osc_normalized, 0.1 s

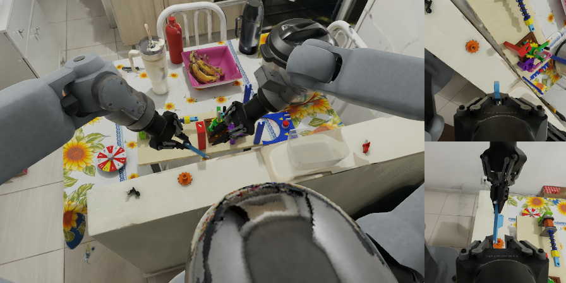R 381 -51 401, 3 70 -72, 100 4 8, 21. L 379 19 403, 3 -48 -88, 72 -60 35, 11. Camera 4 48 1019, 51 -13 -85, -25 -97 0

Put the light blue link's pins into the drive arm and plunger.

[-0.015, 0.013, 0.028, -0.084, -0.046, -0.030, 0.57, 0.003, 0.003, -0.007, -0.037, 0.076, 0.135, 1.00]
